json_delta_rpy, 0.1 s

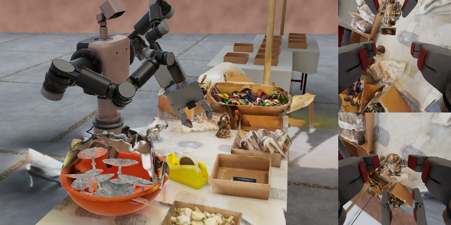R 480 53 147, 20 50 -84, -83 -37 -41, 69. L 388 154 174, 54 -9 -83, -77 -46 -45, 106. Camera 951 -1677 846, -32 88 -34, 94 34 0

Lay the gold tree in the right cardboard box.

{"right": {"position": {"x": 19.5, "y": -9.8, "z": -1.1}, "rotation": {"roll": 0.6, "pitch": 1.2, "yaw": -5.7}, "grip": 0.21}}
